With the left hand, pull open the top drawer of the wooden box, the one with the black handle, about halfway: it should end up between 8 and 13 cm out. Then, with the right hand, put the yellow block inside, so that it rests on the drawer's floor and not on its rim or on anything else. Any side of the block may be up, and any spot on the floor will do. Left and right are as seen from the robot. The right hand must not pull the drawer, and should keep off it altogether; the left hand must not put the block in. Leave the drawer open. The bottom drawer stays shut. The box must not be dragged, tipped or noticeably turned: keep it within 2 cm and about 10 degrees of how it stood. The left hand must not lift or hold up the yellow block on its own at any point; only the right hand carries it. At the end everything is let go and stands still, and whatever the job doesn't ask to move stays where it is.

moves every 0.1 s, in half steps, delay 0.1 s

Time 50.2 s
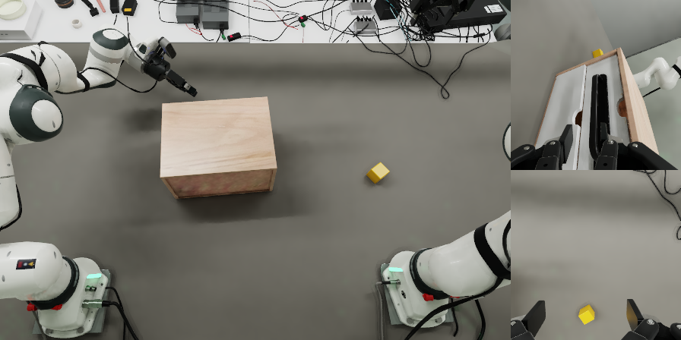C566 R619652423498600499599502510089e627598305 L451718413585528454506410457034e367650339

L504500500
hold
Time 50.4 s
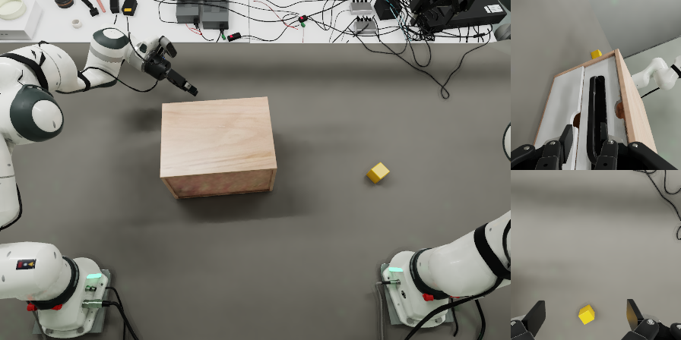C566 R619652423498600499599502510089e627598305 L452717413585527454506410457034e368650339

hold
hold
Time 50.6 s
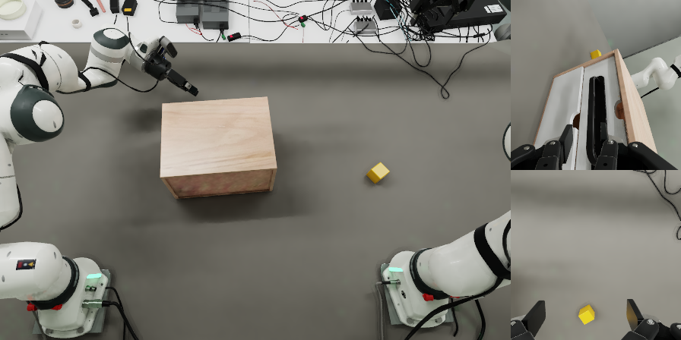C566 R619652423498600499599502510089e627598305 L452718413585527454505410457034e368650339

hold
hold
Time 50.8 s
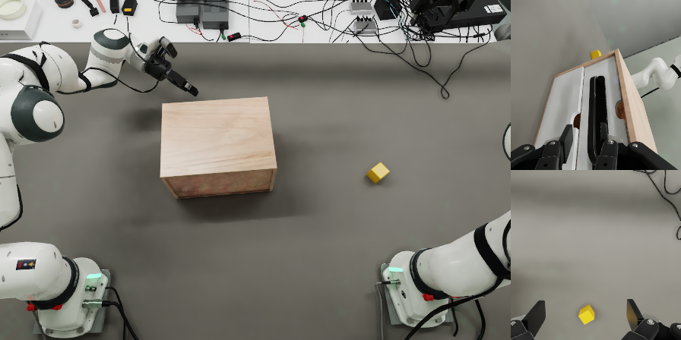C566 R619652423498600499599502510089e627598305 L452718413585527454505410457034e368650339

hold
hold
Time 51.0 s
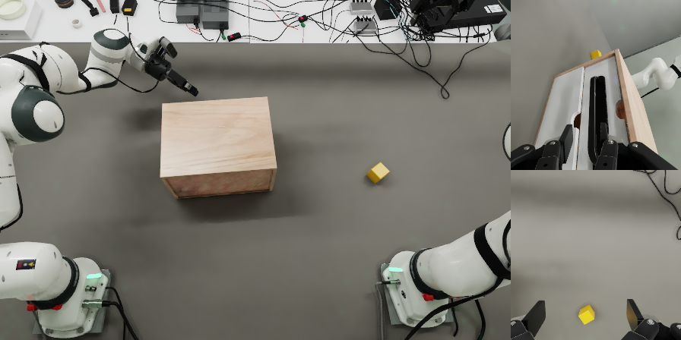C566 R619652423498600499599502510089e627598305 L452718413585527454505410457034e368650339

L510504488
L523510477
L542516462
L556522450
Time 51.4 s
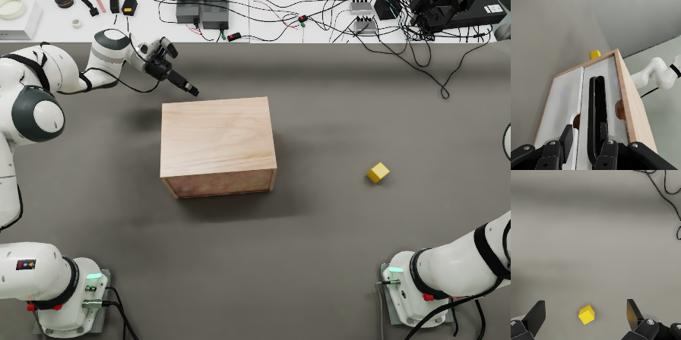C566 R619652423498600499599502510089e627598305 L453718412585526454504410457034e368650339

L558524450
L554520452
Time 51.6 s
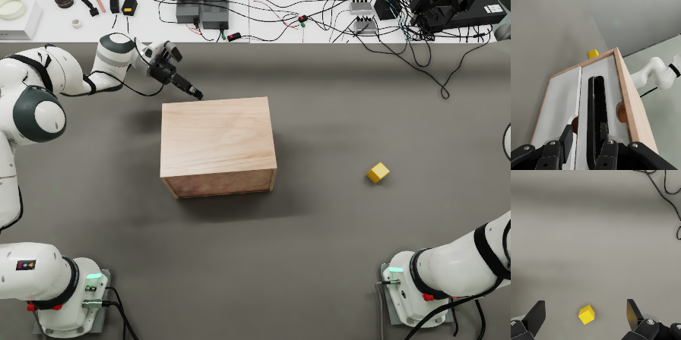C566 R619652423498600499599502510089e627598305 L457720410585525453503410457034e369650339

L540512460502498506500
L529506465502498506500
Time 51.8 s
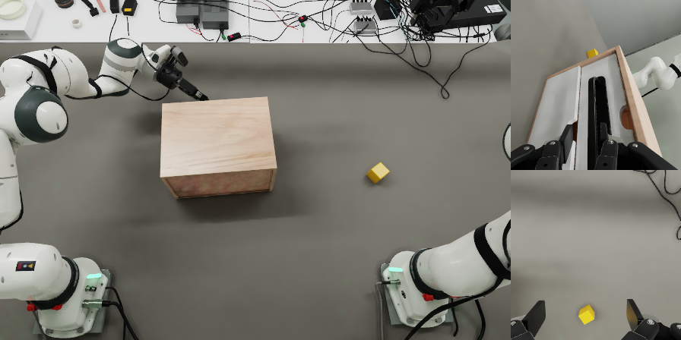C566 R619652423498600499599502510089e627598305 L462722407585524453502409458034e371650339

R498514490 L519502473504496506500
R499528478502496500500 L515502477504496506500
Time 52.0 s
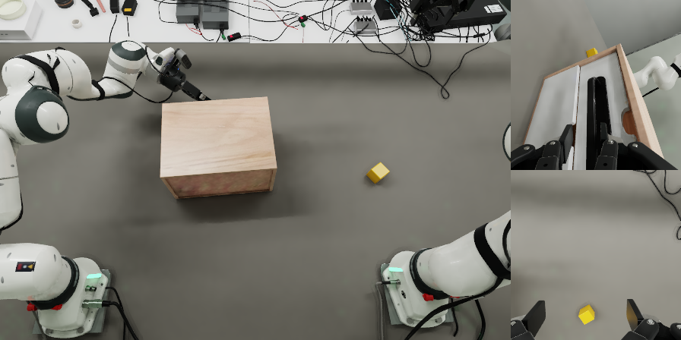C566 R619652423498600499599502510089e627598305 L465723405585524453502409458034e372649338

R496558450504492502500 L509502478504496506500
R493582422508486502500 L503500482502498506500
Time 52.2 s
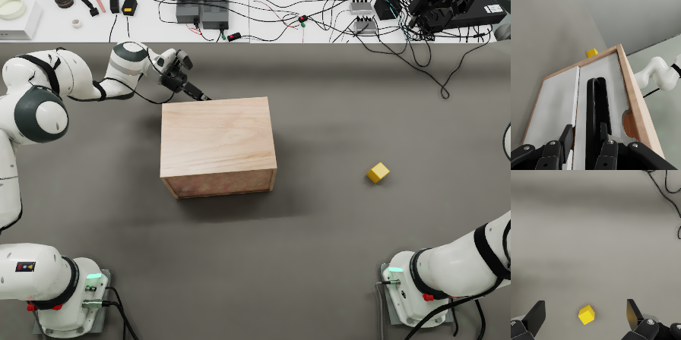C566 R619655422498600499599503510089e627598304 L466723405585524453502410457034e372648338

R493600384510478502500 L499498484502498506466
R494610358514472503500 L496498488502498506466
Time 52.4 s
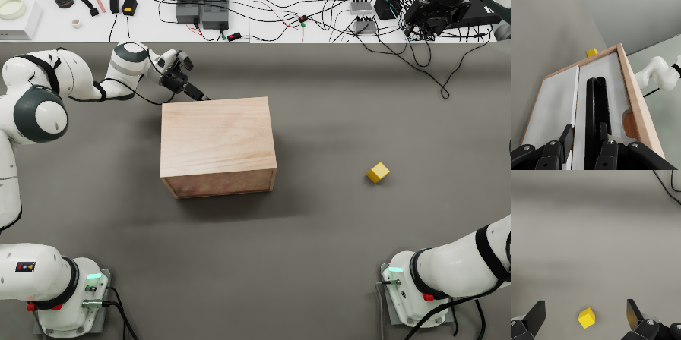C566 R618661420496600500599504512089e628596300 L466723404585524453502410458034e372648338

R494614340516468503500 L494498490502498506466
R495614332518464503500 L492498490502498506482
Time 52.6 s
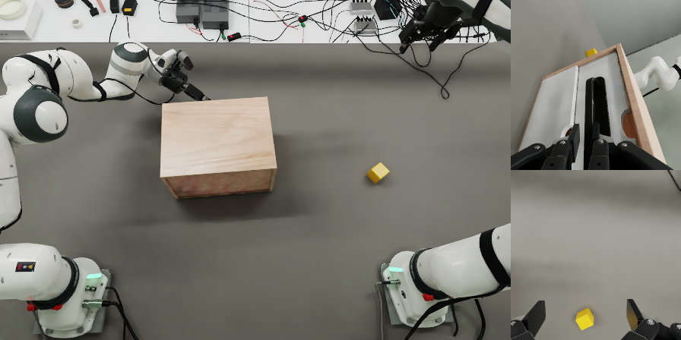C566 R617670412495600502598504518089e631593292 L466723404585524453502409458015e372648338

R495616332520462503500 L492504492504498508488
R494614336522462503500 L492504492504498508488
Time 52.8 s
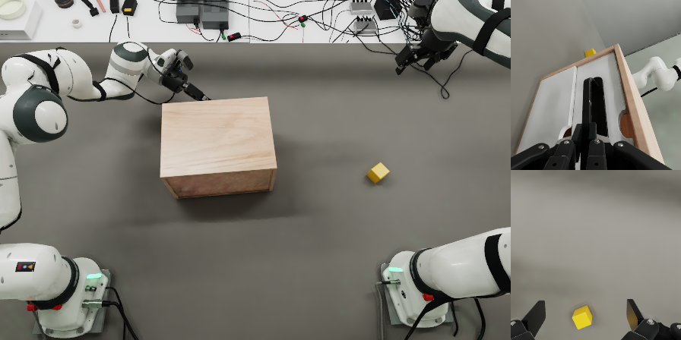C566 R617679402494600504597505526089e634591281 L466722404585523453501409458012e372648338

R494616342522462503500 L492504502508498508488
R494616348522462503500 L489504514514496509490
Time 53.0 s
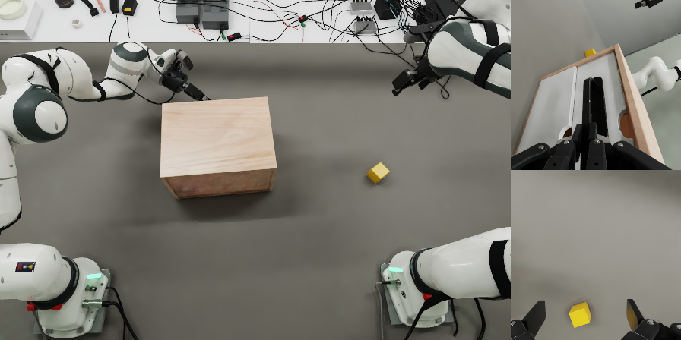C566 R616689392492599508594505534089e637590271 L466722404585523453501409458012e372648338

R492618356522462503500 L489506538524496511490
R491620364522464505500 L486506559532496511490
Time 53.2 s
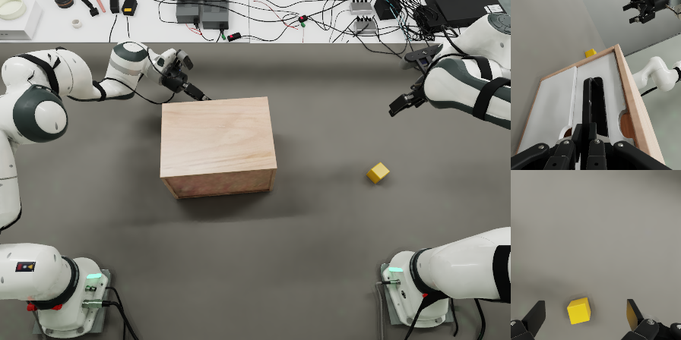C566 R616699381491599511591504542089e639591263 L466722405585524454502410457012e372648338

R493626376520466505500 L483506577540498512490
R493632386518468505500 L483506585541500514490
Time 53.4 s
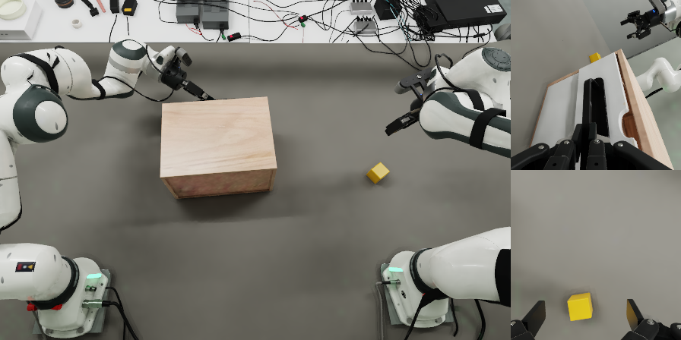C566 R615709372489598514587503550089e642592258 L466722409586527457503413451012e372648338

R494632408516474505500 L480508591543502514490
R493630428512480502500 L480508595544502512490
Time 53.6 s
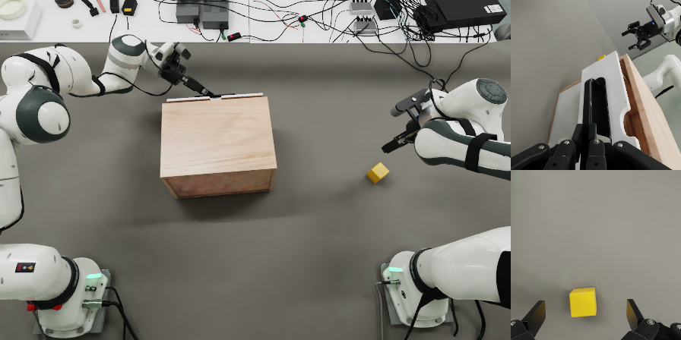C566 R615720364487598517583502556089e643592255 L465722414586533460505418444012e373649338

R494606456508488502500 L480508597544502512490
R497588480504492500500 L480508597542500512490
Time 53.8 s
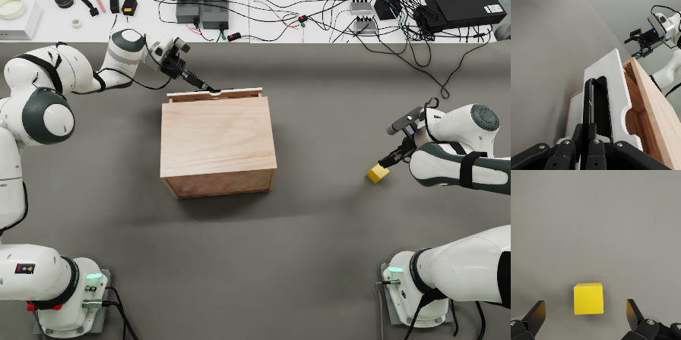C566 R614729358485597520581501559089e645592258 L464722420585537463506423436012e375651339

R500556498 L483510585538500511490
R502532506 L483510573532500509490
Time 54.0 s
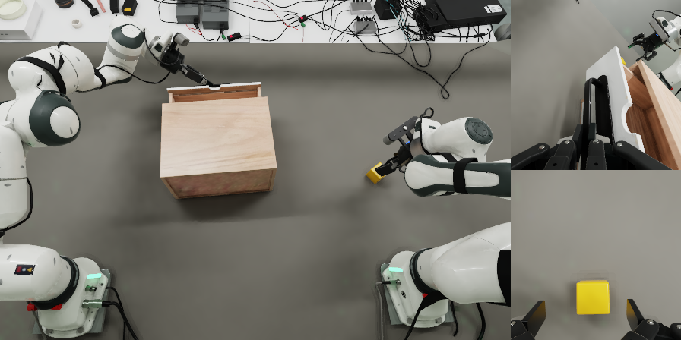C566 R614735356484597520580501560089e644591263 L464722425585541466507429430011e376654339

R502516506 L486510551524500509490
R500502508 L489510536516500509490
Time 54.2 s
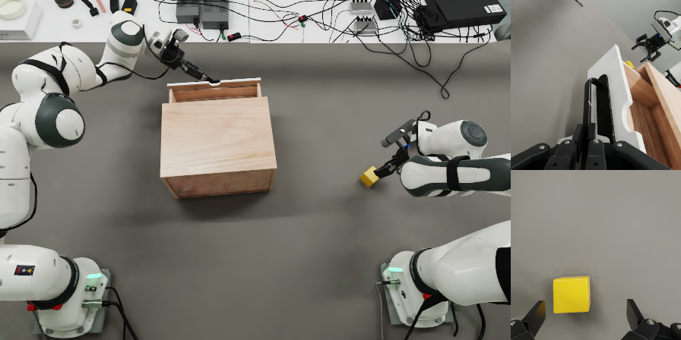C566 R614738355485597519579501561089e643591267 L463722429584543469507433426011e377657340

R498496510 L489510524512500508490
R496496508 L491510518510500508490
